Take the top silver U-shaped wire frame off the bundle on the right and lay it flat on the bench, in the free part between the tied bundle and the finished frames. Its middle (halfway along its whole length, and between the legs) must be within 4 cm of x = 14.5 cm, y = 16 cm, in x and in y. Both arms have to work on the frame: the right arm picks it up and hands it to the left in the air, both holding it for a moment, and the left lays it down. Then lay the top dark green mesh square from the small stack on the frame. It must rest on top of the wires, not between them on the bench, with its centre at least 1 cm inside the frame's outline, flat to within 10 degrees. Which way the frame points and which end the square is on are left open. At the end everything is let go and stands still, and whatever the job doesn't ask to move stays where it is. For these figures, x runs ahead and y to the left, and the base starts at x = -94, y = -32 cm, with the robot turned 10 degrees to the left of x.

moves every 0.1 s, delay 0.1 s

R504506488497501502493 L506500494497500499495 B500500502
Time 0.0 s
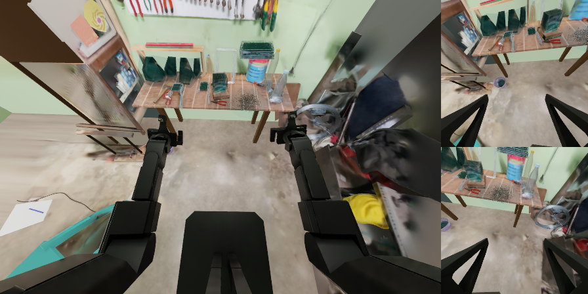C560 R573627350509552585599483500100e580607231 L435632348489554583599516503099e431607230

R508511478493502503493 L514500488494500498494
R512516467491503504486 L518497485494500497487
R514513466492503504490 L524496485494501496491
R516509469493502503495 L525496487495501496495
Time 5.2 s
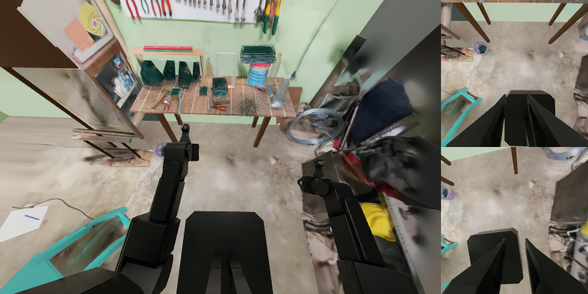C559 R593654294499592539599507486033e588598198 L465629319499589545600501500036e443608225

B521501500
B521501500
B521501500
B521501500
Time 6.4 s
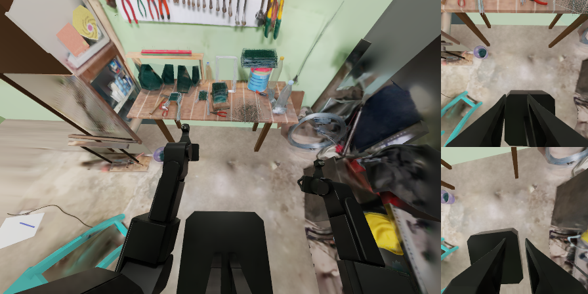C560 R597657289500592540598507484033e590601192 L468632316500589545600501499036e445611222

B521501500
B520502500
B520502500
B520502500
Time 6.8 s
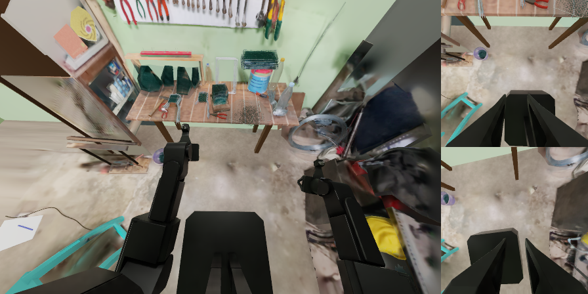C559 R596656294499592540599507485033e591599198 L468631320499589545600501500036e446609226

B521501500
B521501500
B521501500
B521501500
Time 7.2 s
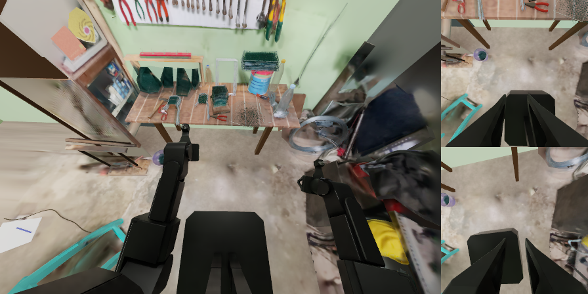C560 R595659291499592540599507485033e589602195 L466633318500589545600501499036e444612224

B521501500
B521501500
B521501500
B521501500
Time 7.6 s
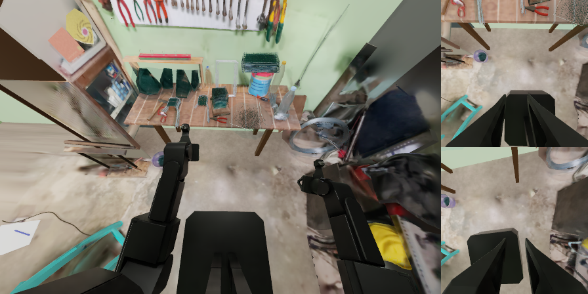C559 R595656293499592540599507484033e589599196 L466631320500589545600501499036e444609226

B521501500
B521501500
B521501500
B521501500
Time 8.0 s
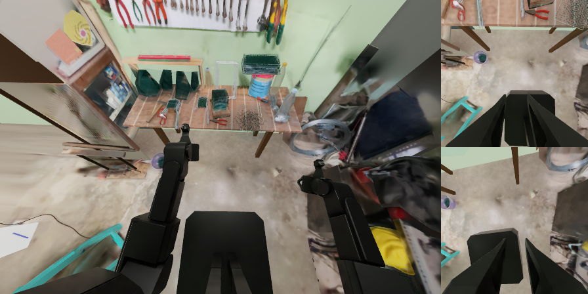C560 R591656292499592539599507485033e586599195 L462631317499589545600501500036e441610223

B521501500
B521501500
B521501500
B521501500
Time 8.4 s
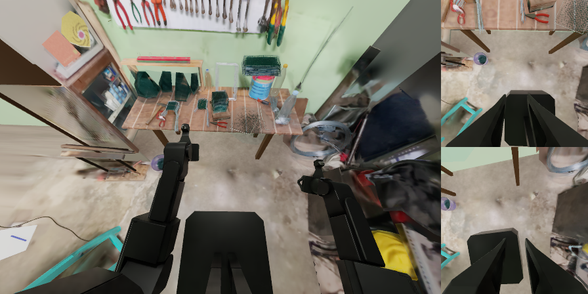C560 R589654296499592540599507485033e584597200 L461628322499589545600501500036e439607228

B521501500
B521501500
B521501500
B521502500
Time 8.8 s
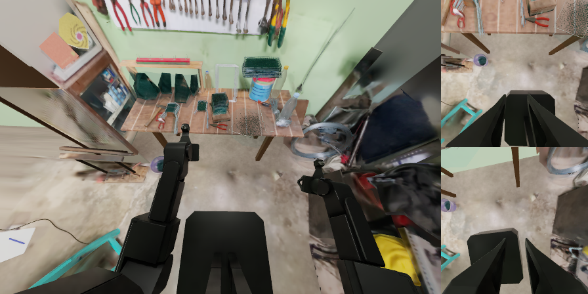C560 R590653294500592540598507484033e584597198 L462628321500589545600501499036e439607227

B521502500
B521502500
B521501500
B521501500
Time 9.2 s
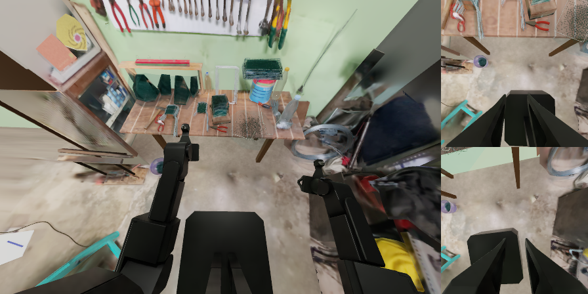C560 R594656295500592540598507484033e587599198 L466631322500589545600501499036e443610228

B521501500
B521501500
B521501500
B521501500
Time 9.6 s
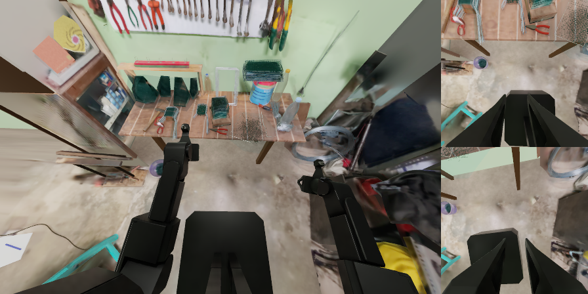C560 R593651289499592540598507484033e587594193 L465626316500589545600501499036e442605222

B521501500
B521501500
B521501500
B521501500
